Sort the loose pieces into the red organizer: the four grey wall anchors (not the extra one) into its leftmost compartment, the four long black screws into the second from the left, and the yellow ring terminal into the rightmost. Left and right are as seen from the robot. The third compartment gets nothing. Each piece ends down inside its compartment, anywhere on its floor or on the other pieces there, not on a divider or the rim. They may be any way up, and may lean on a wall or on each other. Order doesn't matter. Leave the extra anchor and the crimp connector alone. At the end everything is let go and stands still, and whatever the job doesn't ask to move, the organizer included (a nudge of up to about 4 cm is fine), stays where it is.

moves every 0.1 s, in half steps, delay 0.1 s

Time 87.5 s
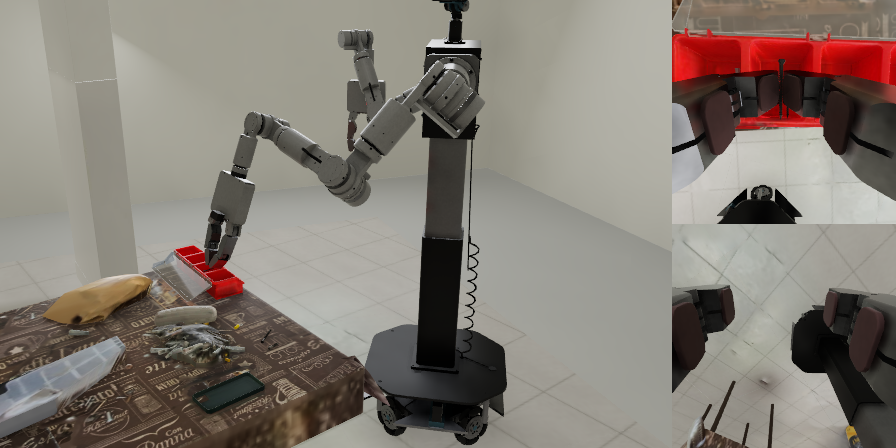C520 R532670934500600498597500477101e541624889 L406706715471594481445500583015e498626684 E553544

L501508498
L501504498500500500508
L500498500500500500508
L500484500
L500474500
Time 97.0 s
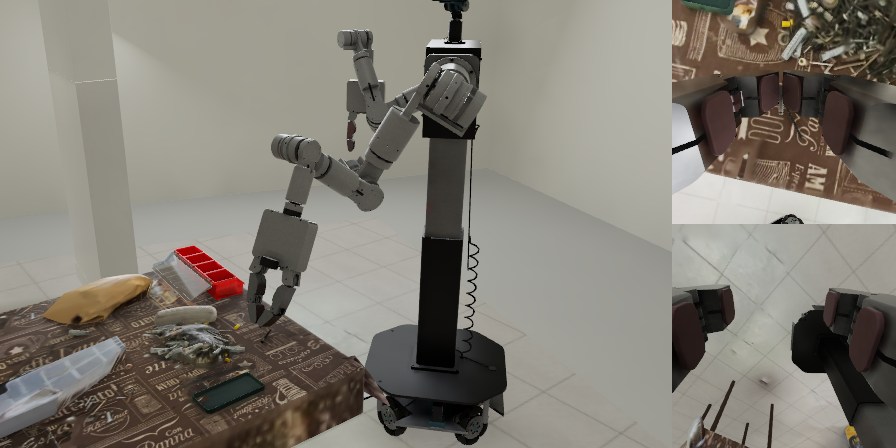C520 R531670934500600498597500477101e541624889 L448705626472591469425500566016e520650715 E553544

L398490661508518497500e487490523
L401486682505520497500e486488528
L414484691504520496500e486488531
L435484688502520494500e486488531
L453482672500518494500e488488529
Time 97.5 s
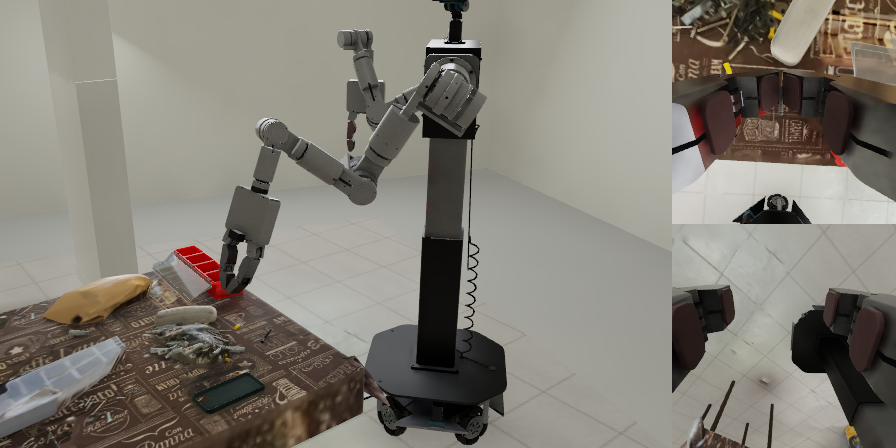C520 R531670934500600498597500477101e541624889 L426703665471593478435498576016e517647720 E553544

L471484645498514496500e490490526
L483486607497510497500e494492522
L491492564497506497500e497496513
L496496526e499498504
L499500504
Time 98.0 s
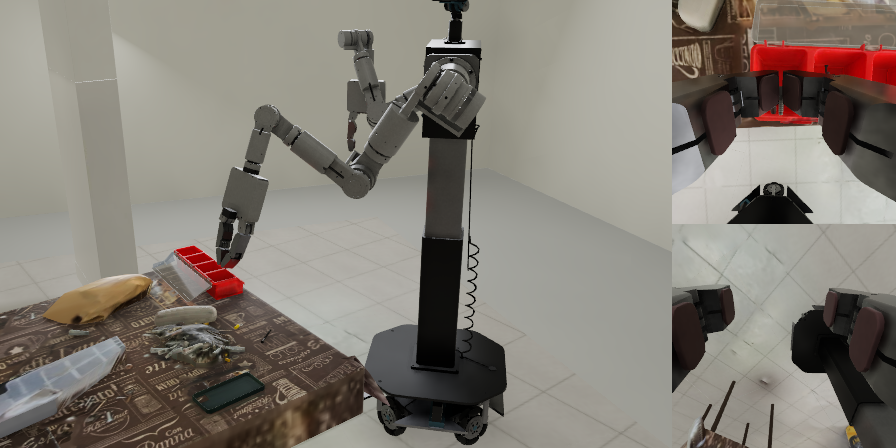C520 R532670934500600498597500477101e541624889 L418699700472594480444501583016e514644726 E553544

hold
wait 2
L500512500
L500524500
L504528498
L504530498e515520476
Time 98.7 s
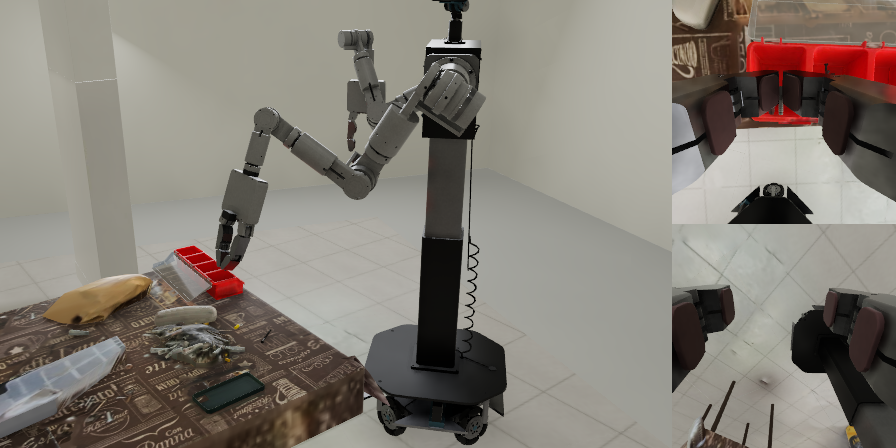C520 R532670934500600498597500477101e541624889 L417702700472594480444501583016e515645726 E553544

L501530498e515520471
L500524494
L503516497
L503510500
L500502500500500500508
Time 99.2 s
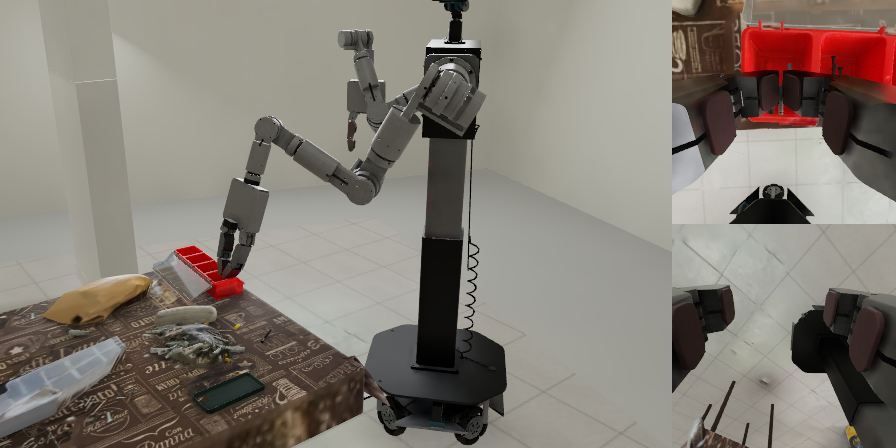C520 R532670934500600498597500477101e541624889 L418708700472594481444501583016e518648722 E553544

L500498500500500500508e500504482
L500486500e496502480
L500476497
L498470499
L498470499
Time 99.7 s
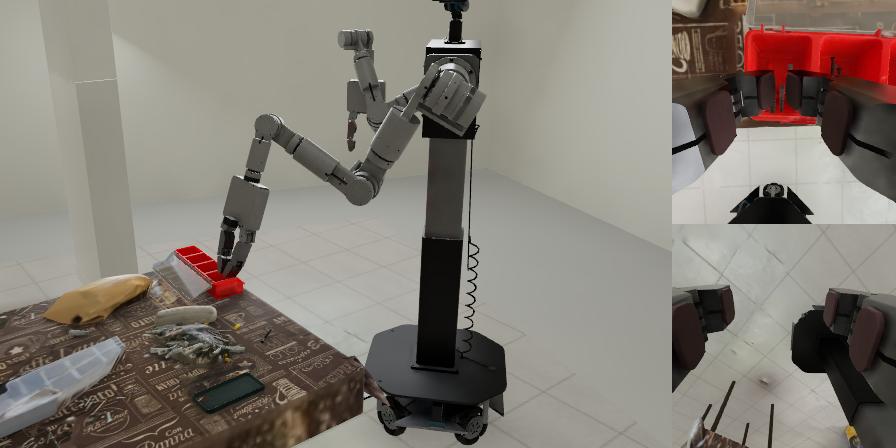C520 R532670934500600498597500477101e541624889 L418705700473594481444501583024e516647720 E553544

L498470499
L499472502
L499476502
L498488499e496500489
Le502504489
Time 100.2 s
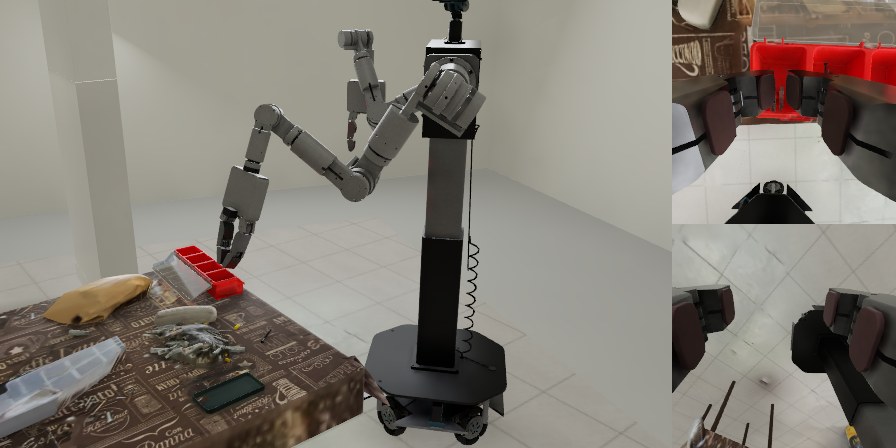C520 R532670934500600498597500477101e541624889 L418698700472594481444500583024e514645720 E553544

hold
hold
hold
L508506473500492503500e508508494
L531520394500468503500e520520480
L572538305497440503500e532528467
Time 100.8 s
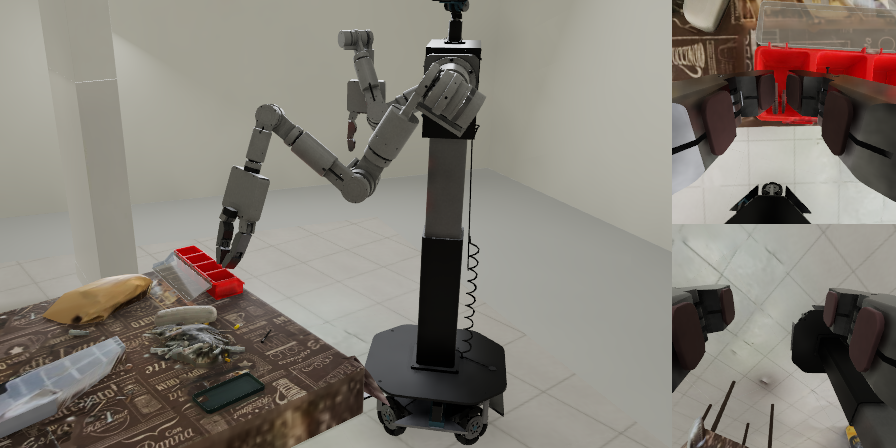C520 R532670934500600498597500477101e541624889 L419699695472594479439500580024e515646718 E553544

L614542251495424503500e541534459
L644534246492420503500e545532457
L644520283489430504500e540526463
L604512363490456502500e528518477
L545504446497484500500e512508489
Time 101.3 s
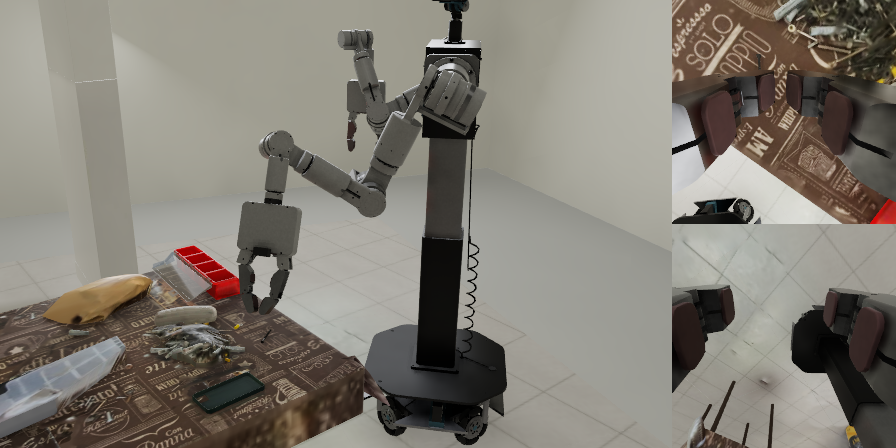C520 R532670934500600498597500477101e541624889 L450706638489591460404501529024e524653709 E553544

L508502491
hold
hold
hold
L499516499e509506502
L497550495e524514503
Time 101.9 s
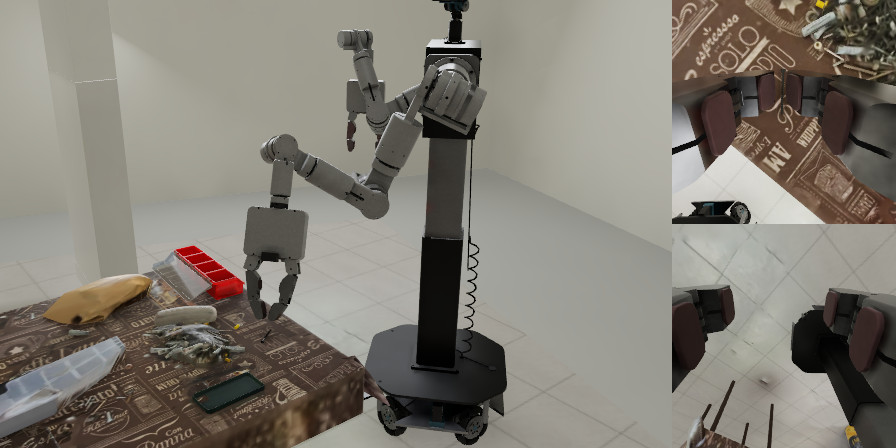C520 R531670934500600498597500477101e541624889 L454707634490591459403501524024e525654708 E553544

L500560497e527516503
L503532500e516510503
L503508500
hold
hold
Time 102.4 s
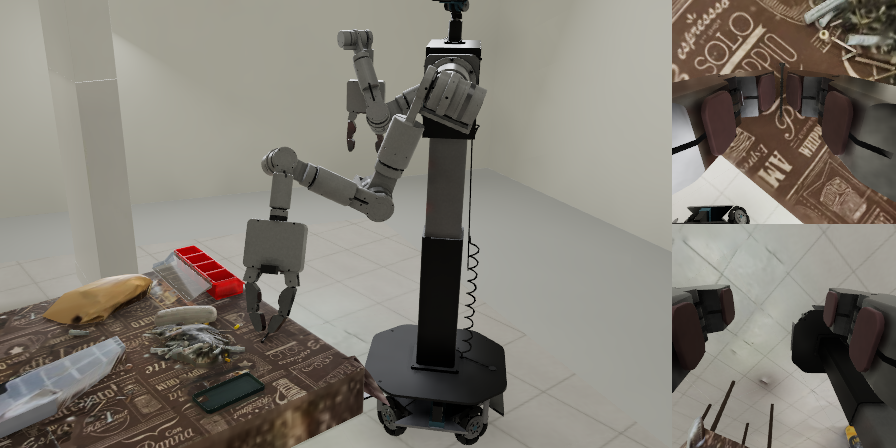C520 R531670934500600498597500477101e541624889 L453715633490591459403501525024e529656708 E553544

hold
L500502500
L500504500
hold
L500504500
L499504501
hold
L500504500e498498514
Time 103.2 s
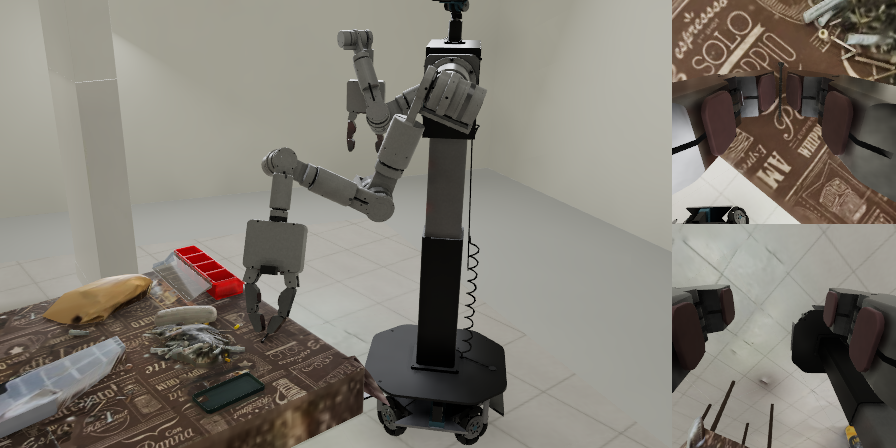C520 R531670934500600498597500477101e541624889 L453716633490591459403501525024e529656708 E553544

L500506500e498498517
L501504501
L500504500
L500504500
hold
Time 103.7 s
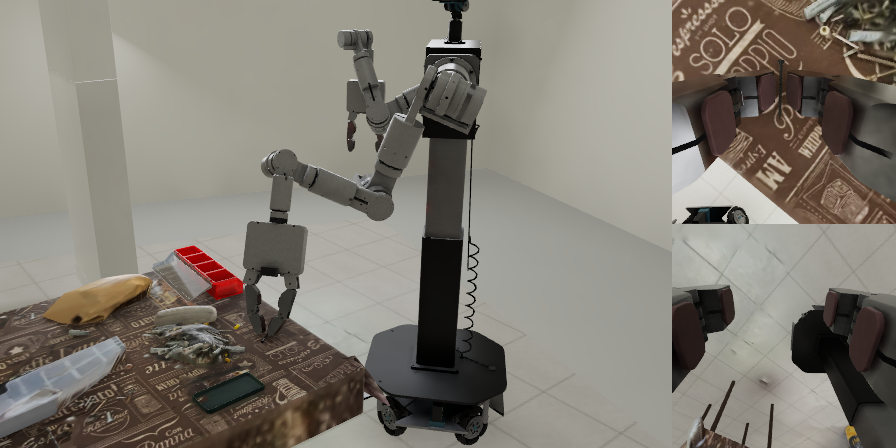C520 R531670934500600498597500477101e541624889 L453717633490591459403500525024e529656710 E553544

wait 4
L501502499
L503502500
L503502500500500500492
L500502500500500500492
L500504500
hold
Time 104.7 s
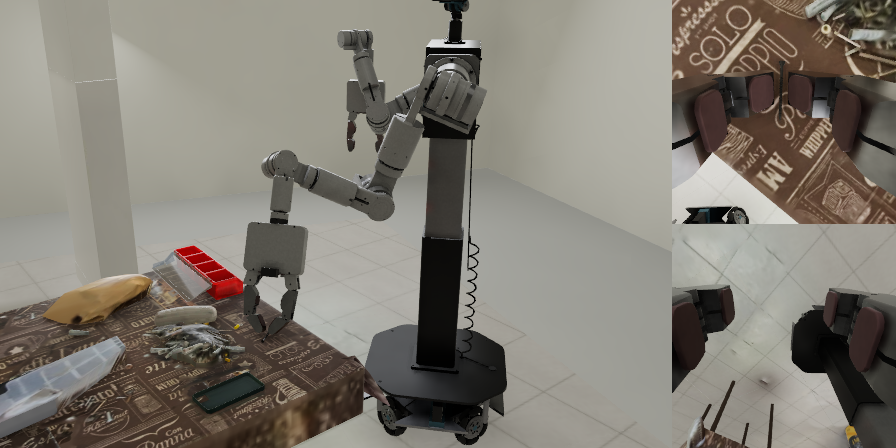C520 R531670934500600498597500477101e541624889 L453717633490591459403500525015e529656711 E553544

Le498498514
L500502500e498498514
L500504503
hold
L497490500
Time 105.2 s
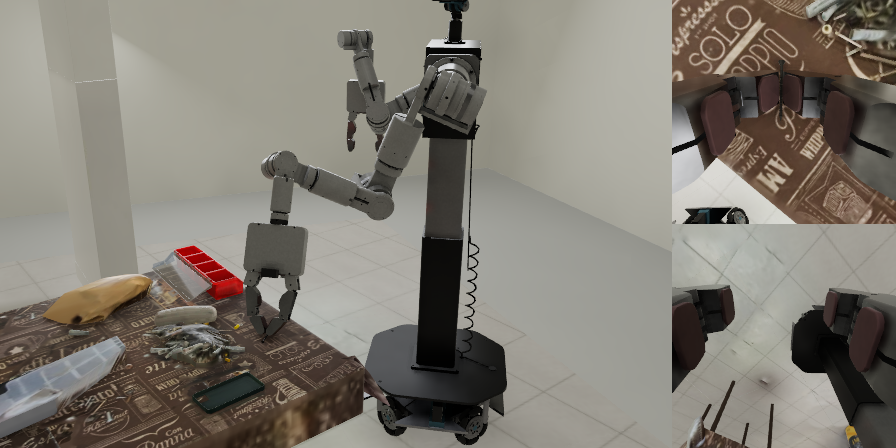C520 R531670934500600498597500477101e541624889 L453718633490590459403500525016e529656712 E553544

L493478502
L490472502
L489472501
L492482501
L492482501e485490514
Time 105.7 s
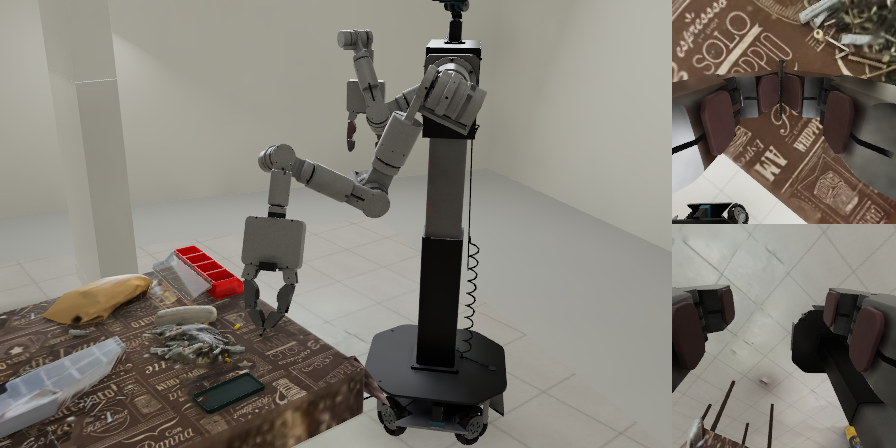C520 R531670934500600498597500477101e541624889 L451713634490591459403500525016e526654712 E553544

L492476501e481486515
L490472502
L490474502
L493482502
L497492500
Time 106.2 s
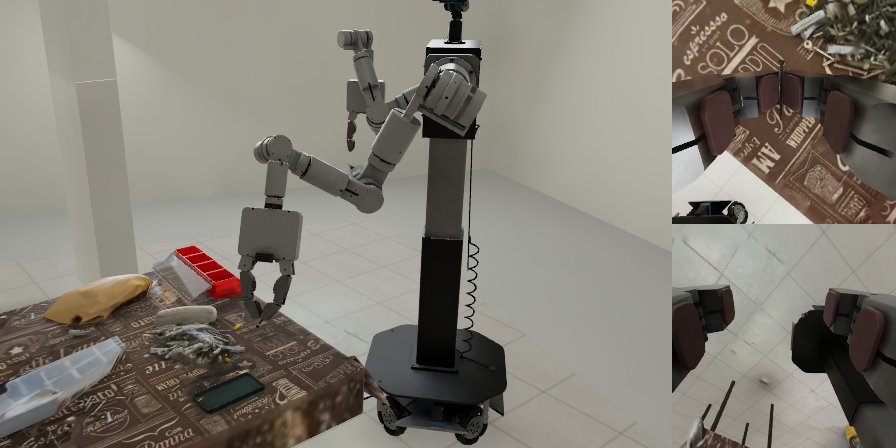C520 R531670934500600498597500477101e541624889 L450707634490591459403500524016e521651713 E553544

hold
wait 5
L480500517501504501500e497498503
L427492564503518503500e487492502
L373484625506536505500e475482502
L344476680507550504500e465474504
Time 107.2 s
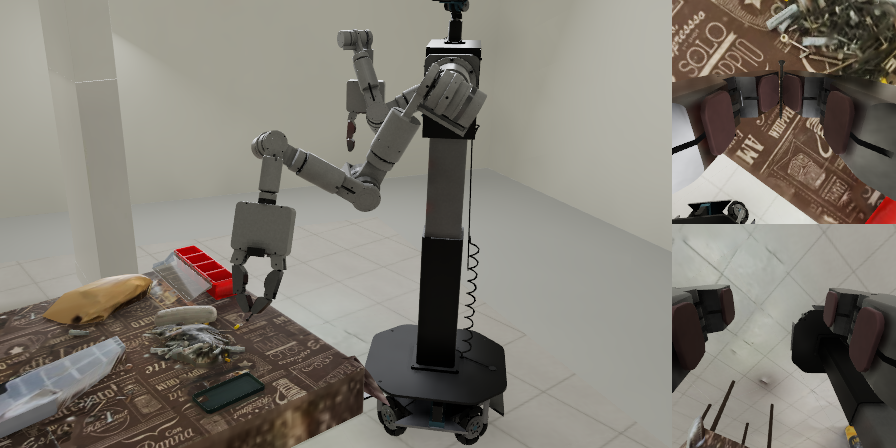C520 R531670934500600498597500477101e541624889 L439705643485591462406499533016e518649713 E553544

L347472718507556501500e455466506
L375470731505558497500e454462507
L413476722502556494500e455462508
L449482690498548493500e464466508
L478492640495536493500e472474507
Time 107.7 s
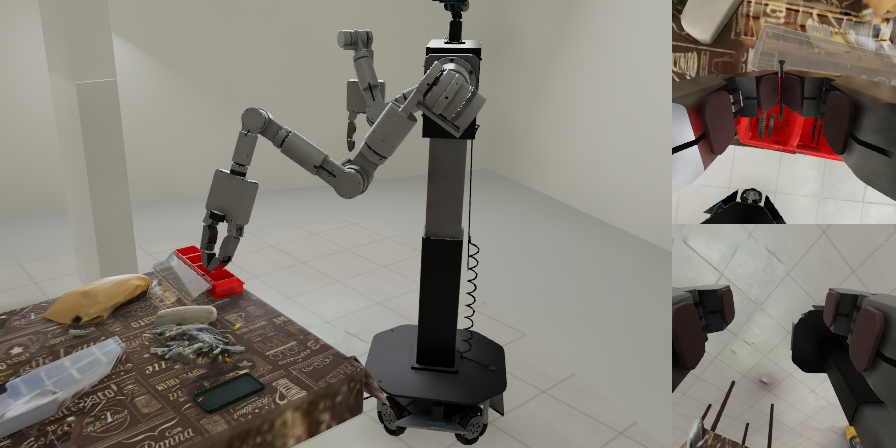C520 R532670934500600498597500477101e541624889 L408699700472593478433497575016e508641715 E553544

L491496580497522495500e483484507
L498498530498508499500e493494502
L500498506
hold
hold
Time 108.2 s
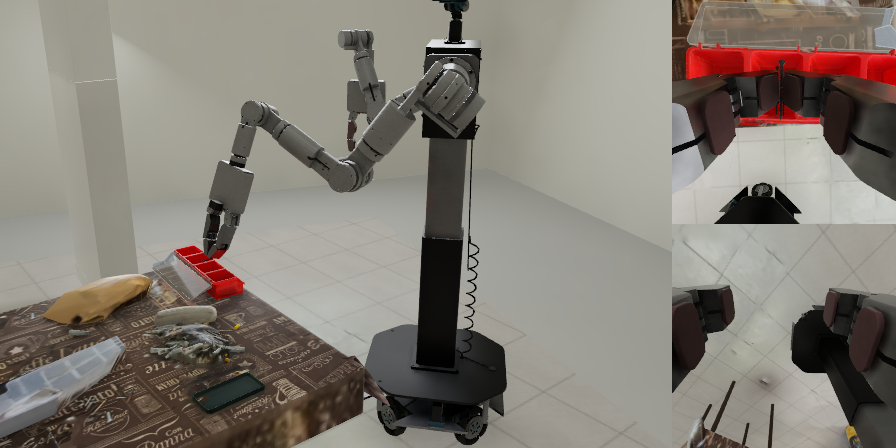C520 R532670934500600498597500477101e541624889 L406698716471594481444500583016e505637716 E553544

hold
L498512499
L500524497
L500528497
L500526497
L500522497
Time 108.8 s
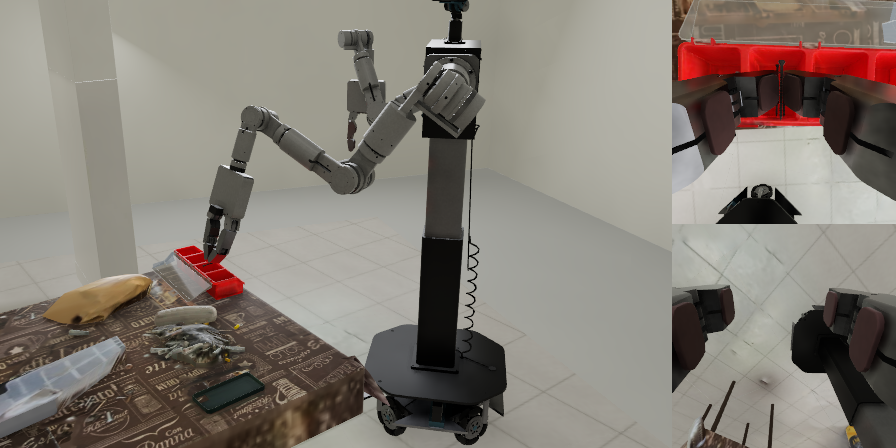C520 R532670934500600498597500477101e541624889 L405703715471594481445500583016e506639716 E553544

L500518497
L501516498
L501514498
L501510498
L500502500500500500508
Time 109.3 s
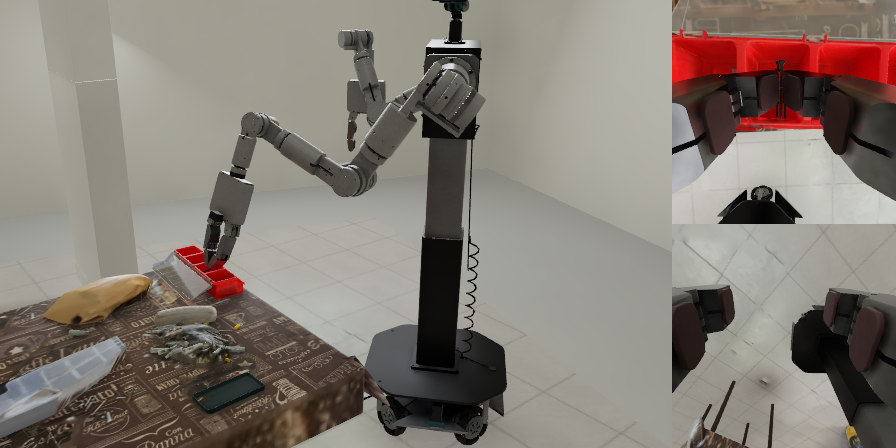C520 R532670934500600498597500477101e541624889 L405707715471594481445500583016e507640715 E553544

L500498500500500500508
L500486500
L500476500
L497470500
L499470502
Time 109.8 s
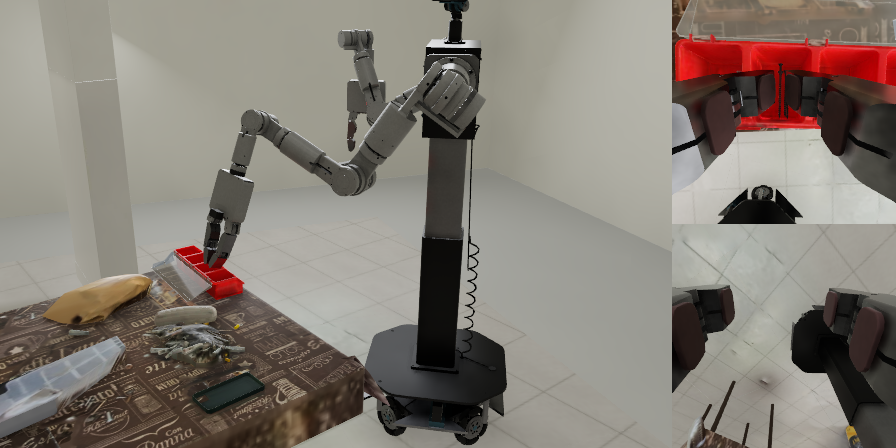C520 R532670934500600498597500477101e541624889 L406704714472594480444501583023e507640715 E553544

L499480502
L500494500
hold
hold
hold
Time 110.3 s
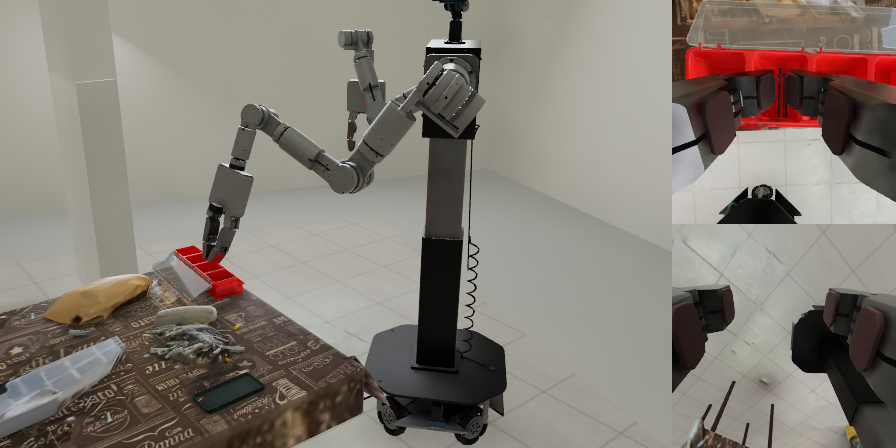C520 R532670934500600498597500477101e541624889 L405700714471594480444500583023e506638715 E553544

hold
L498498487502498501500e500500500
L493496451502490504500e506506500
L492496400502480507500e514514499
L506502351502472510500e524520500
L530510314501466508500e531526501
L564522293496460505500e531526504
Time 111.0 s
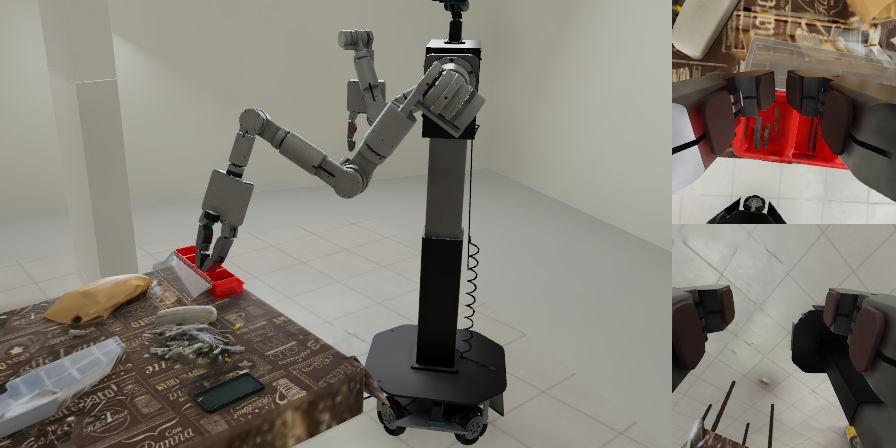C520 R532670934500600498597500477101e541624889 L405700689469592476432496573023e509641715 E553544

L593528294494460500500e531524504
L611532318494466498500e530522505
L605528358494472498500e524518505
L573520417495482496500e516512503
L529508470498492499500e504504501
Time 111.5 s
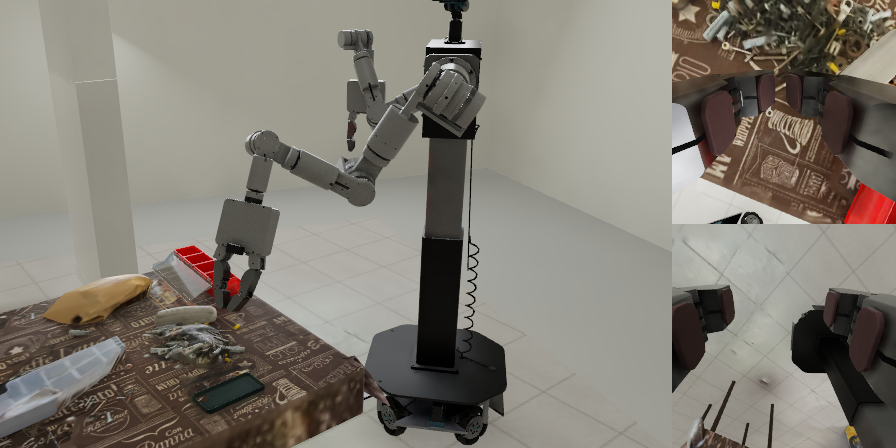C520 R532670934500600498597500477101e541624889 L427705645478591464414499551023e516647716 E553544

L505502494
hold
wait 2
L499518501e506504500
L498552506e519514503
L501560508e521516503
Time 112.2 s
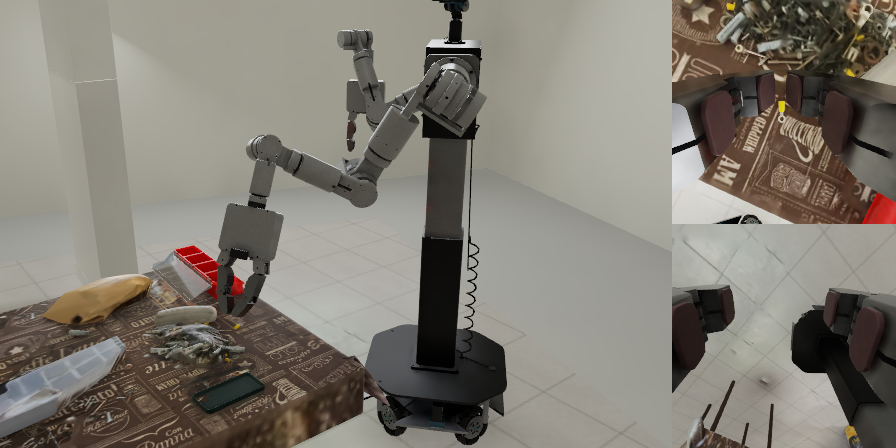C520 R531670934500600498597500477101e541624889 L430709641479590462412500548023e518648716 E553544

L503534505e510508501
L501508501
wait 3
L500502500
L500504500
L500504500
L500506500
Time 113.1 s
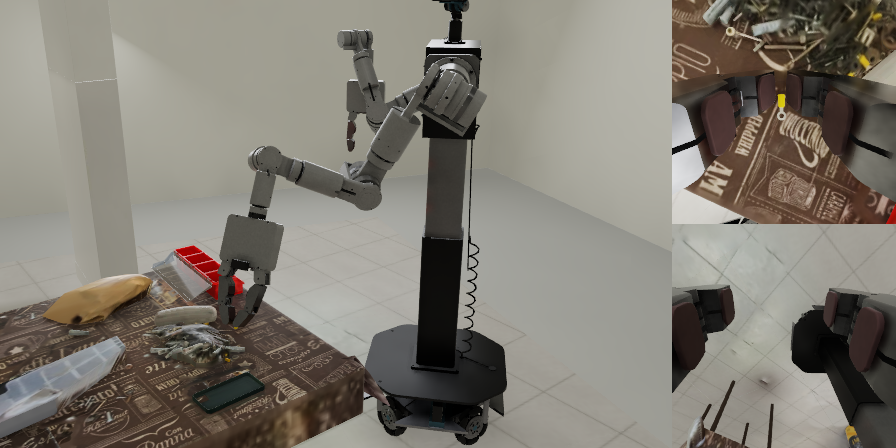C520 R531670934500600498597500477101e541624889 L431715642480590462412500548023e520650717 E553544

L500506500
L500504500
L500504500
L500506500
L500504500
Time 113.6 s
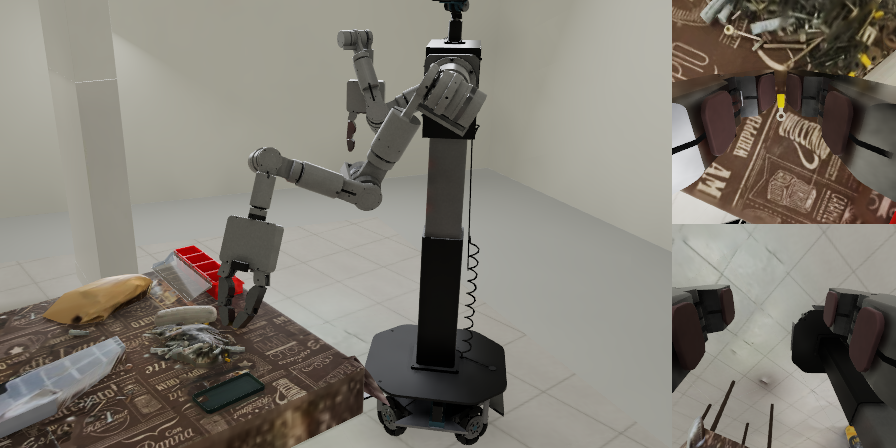C520 R531670934500600498597500477101e541624889 L431716642479590462412500548023e521650716 E553544

Le501502490
Le501502490
hold
hold
hold
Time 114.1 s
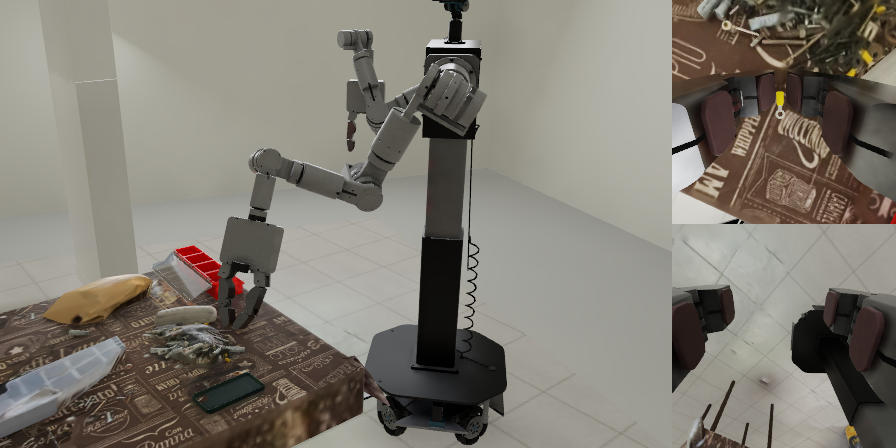C520 R531670934500600498597500477101e541624889 L431717642479590463412500548023e521651716 E553544

hold
L503500500
L503502500500500500493
L500502500500500500493
L500502500
hold
L500502500
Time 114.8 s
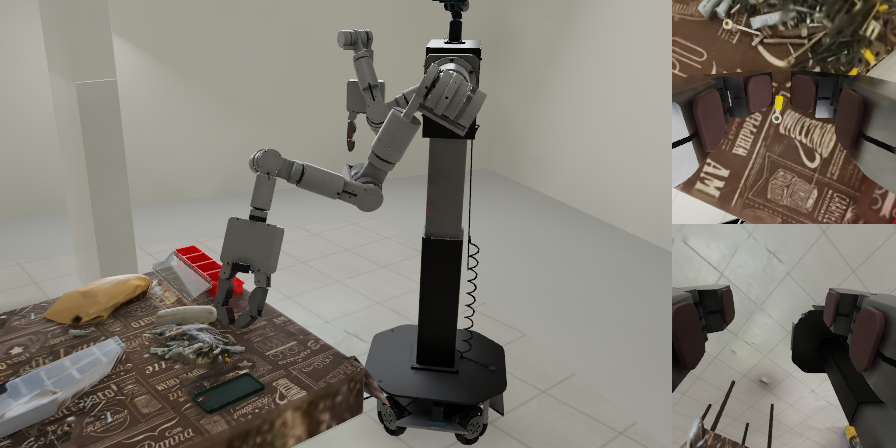C520 R531670934500600498597500477101e541624889 L431717642480590463412500548017e522651716 E553544

hold
L500502500
hold
L497490500
L495478503
L492472503
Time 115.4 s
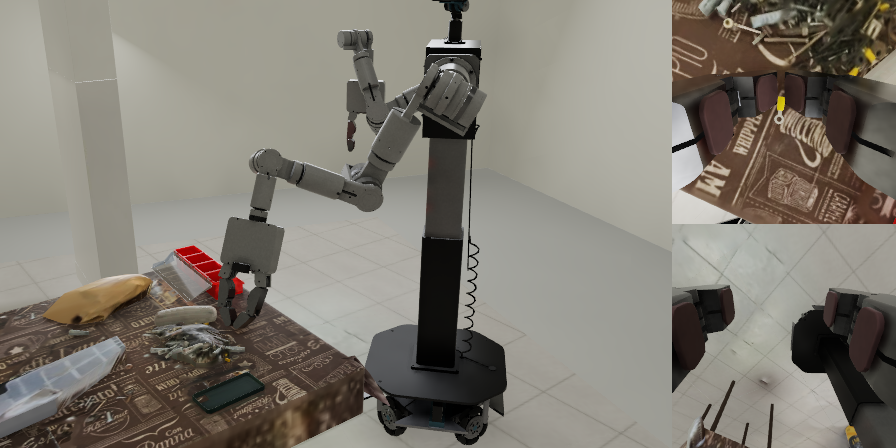C520 R531670934500600498597500477101e541624889 L431717643480591463412500548016e521651716 E553544

L492472503e485492490
L492472503e485492490
L494478500
L495480503
L495476503
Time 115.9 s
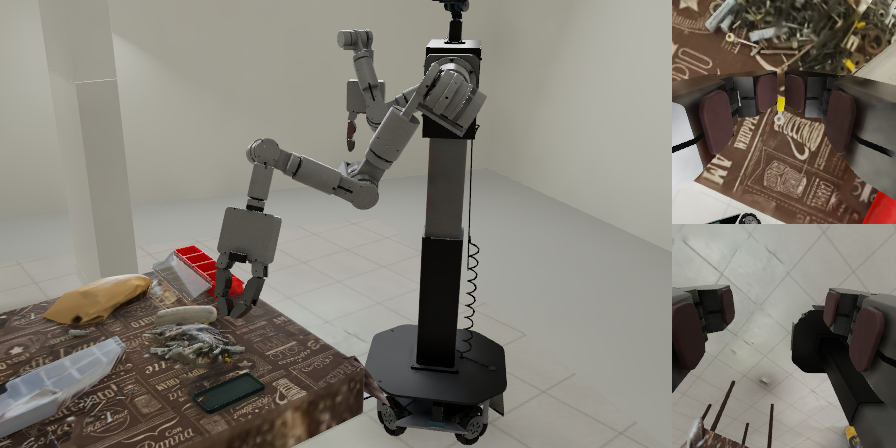C520 R531670934500600498597500477101e541624889 L429710643480591463412500548016e518648715 E553544

L492472503
L492470503
L492472503
L493478502
L496490502
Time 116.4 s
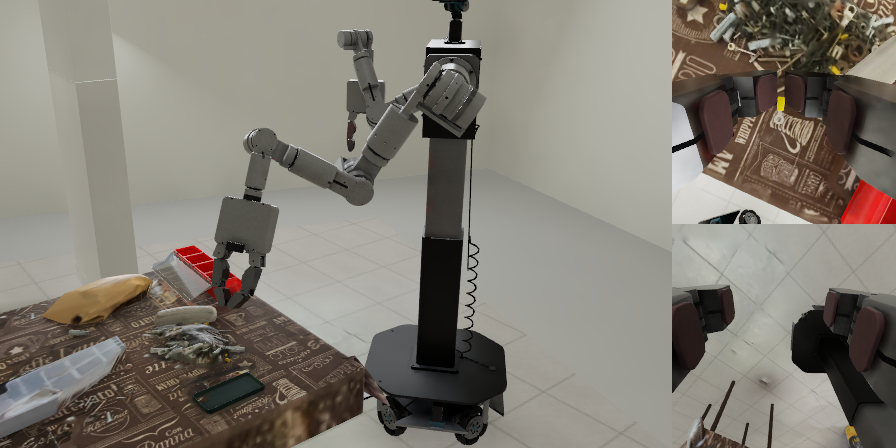C520 R531670934500600498597500477101e541624889 L428703644480591463412500548016e515646715 E553544

hold
hold
hold
L485500514501504499500e494496500
L447498554504512501500e485486502
L402492608506520505500e474478509
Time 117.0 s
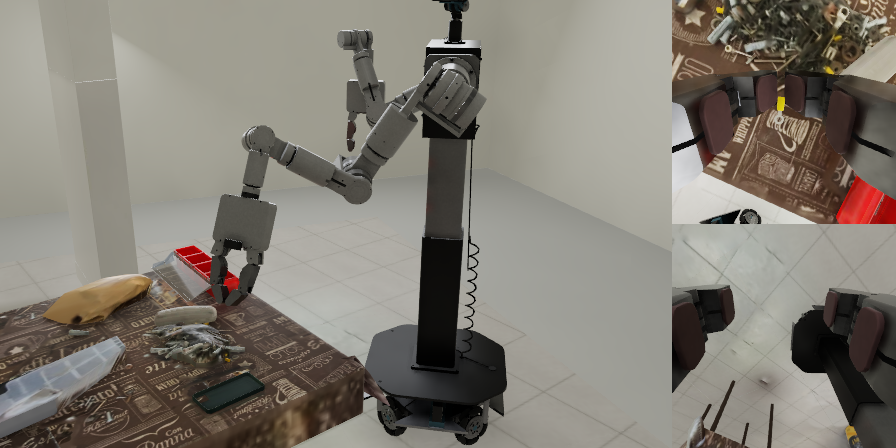C520 R531670934500600498597500477101e541624889 L425702647479591464413500550016e512644715 E553544

L370488660509528505500e464466514
L361484703510534504500e454452518
L371480727509536502500e450444523
L394482737507534501500e449438524
L425484727504532498500e451430526
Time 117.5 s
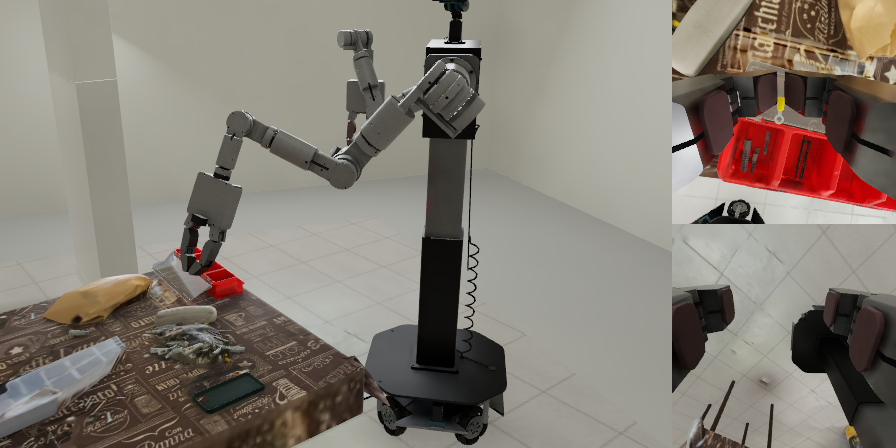C520 R531670934500600498597500477101e541624889 L393699695468592479430492571016e503633719 E553544

L453488701500528494500e452424527
L477494662497520492500e455422527
L493496619494512492500e463426526
L501496581491506495500e472436523
L503496548493502496500e481448518
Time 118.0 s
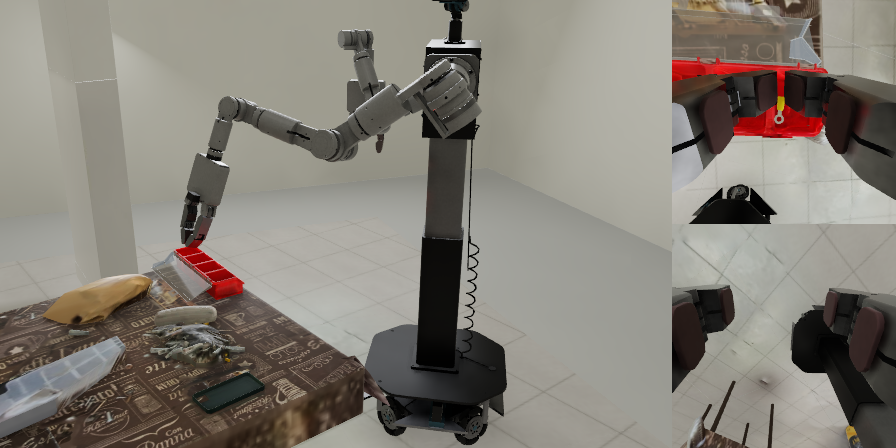C520 R532670934500600498597500477101e541624889 L384698740470594484444496583016e491615726 E553544

L504498525494500498500e487462515
L502498510e493476508
Le497490503
hold
hold
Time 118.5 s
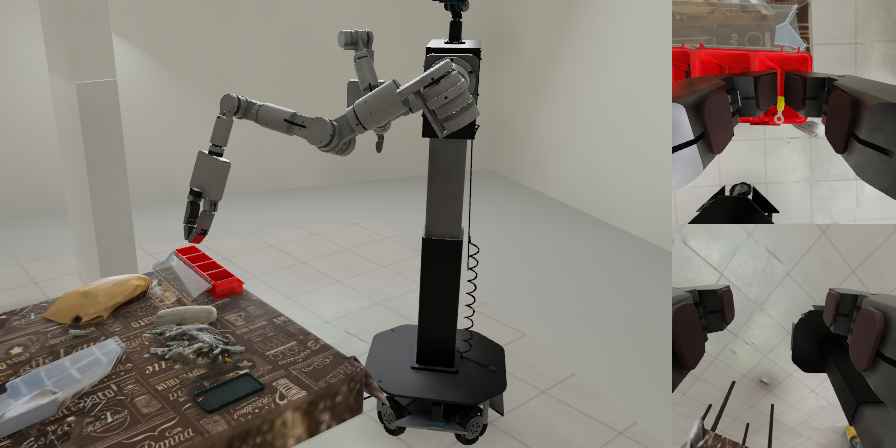C520 R532670934500600498597500477101e541624889 L385698745471594481444500583016e489608728 E553544

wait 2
L498512499
L498524499
L498528499
L498530499
L498530499
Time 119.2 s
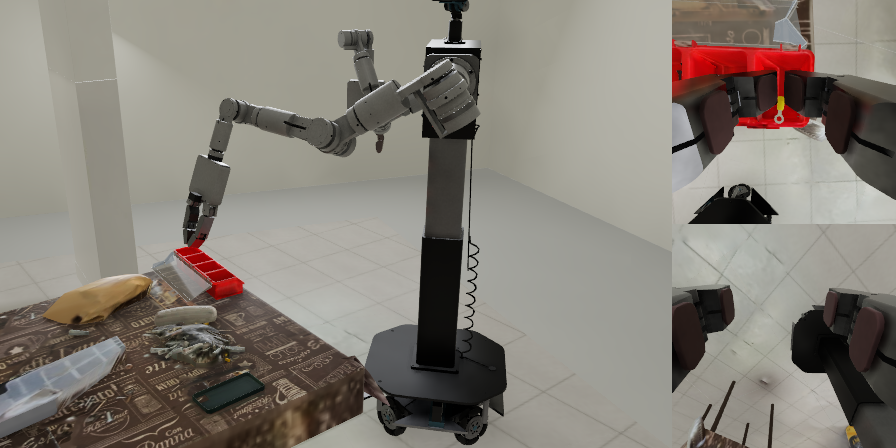C520 R532670934500600498597500477101e541624889 L384702745471594481444499583016e489609728 E553544

L498526499
L498516499e497492500
L500510500e496492499
L500502497498500499508
L500498497498500499508
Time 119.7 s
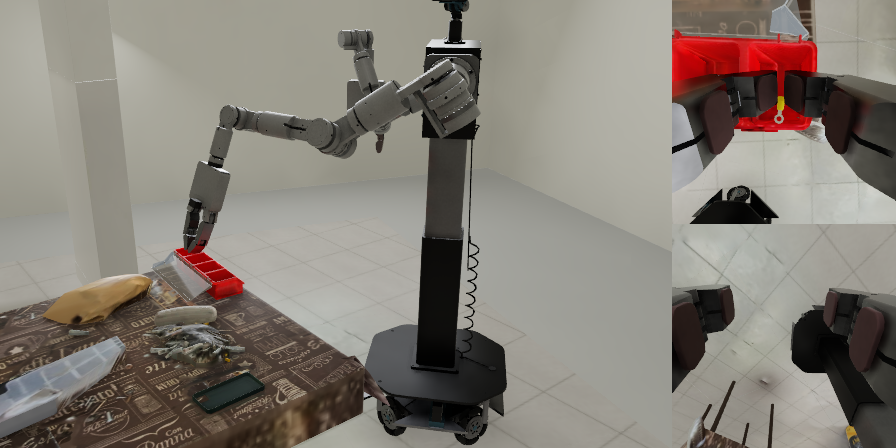C520 R532670934500600498597500477101e541624889 L384707745471594481444500583018e489609728 E553544

L500484500
L502474501
L499470502
L499472502
L499478502
